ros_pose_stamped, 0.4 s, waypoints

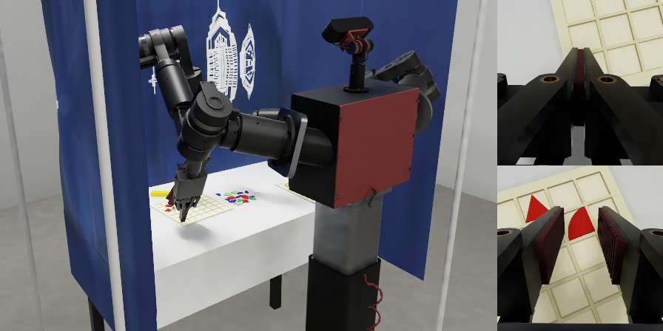R 631 146 30, 28 50 -82, 92 -37 10, 27. L 489 194 23, 45 -10 -89, -22 -97 -1, 0. Camera -997 1147 850, 72 -60 -34, -64 -77 0
right_pose: {position: {x: 0.6312, y: 0.1465, z: 0.0298}, orientation: {x: -0.781, y: -0.547, z: -0.272, w: 0.128}}
right_gripper: {position: 0.0272}
left_pose: {position: {x: 0.4891, y: 0.1939, z: 0.0225}, orientation: {x: 0.965, y: -0.110, z: 0.238, w: 0.023}}
left_gripper: {position: 0.0000}

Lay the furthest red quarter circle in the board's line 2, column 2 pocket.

right_pose: {position: {x: 0.6307, y: 0.1487, z: 0.0444}, orientation: {x: -0.781, y: -0.548, z: -0.271, w: 0.127}}
right_gripper: {position: 0.0284}
left_pose: {position: {x: 0.4876, y: 0.1948, z: 0.0208}, orientation: {x: 0.965, y: -0.111, z: 0.235, w: 0.022}}
